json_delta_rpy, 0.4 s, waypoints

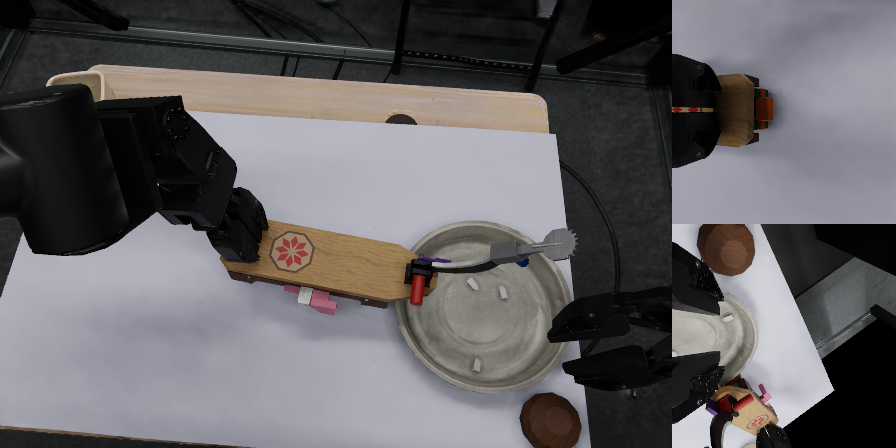R 293 -230 140, -13 80 -58, 58 54 61, 37. L 411 146 122, -4 -31 -95, 99 -13 0, 4. Camera 155 21 759, 41 3 -91, 7 -100 0

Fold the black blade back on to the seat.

{"right": {"position": {"x": 17.2, "y": 0.2, "z": 11.2}, "rotation": {"roll": 11.0, "pitch": 13.5, "yaw": -4.0}, "grip": 0.44}, "left": {"position": {"x": -1.2, "y": 1.8, "z": -4.2}, "rotation": {"roll": 0.3, "pitch": 0.2, "yaw": 0.2}, "grip": 0.06}}
